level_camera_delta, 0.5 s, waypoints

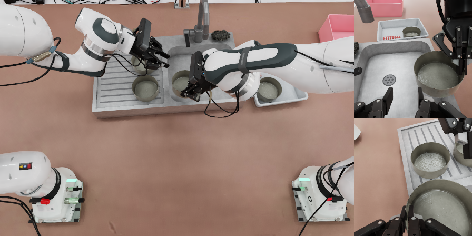R 22 857 438, -64 77 -1, 11 11 99, 8. L -49 822 569, 78 62 -5, -6 -1 -100, 43. Camera 1037, -1 93 36, 100 1 0

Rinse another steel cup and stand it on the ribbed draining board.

R484509501512494496492 L541522476501499503500
